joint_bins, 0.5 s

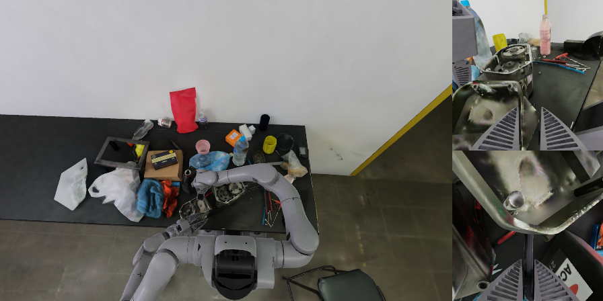R joints -2 9 -116 -80 -14 -9 59, 422 195 99, 23 9 -97, 3 99 10, 13. L joints 152 28 -20 -121 -5 -18 -42, 229 167 133, 55 -69 -47, -82 -56 -14, 29. Camera -97 23 1524, 48 2 -88, 4 -100 0

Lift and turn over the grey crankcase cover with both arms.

154 112 141 140 138 190 129 19 115 135 121 119 67 149 107 0
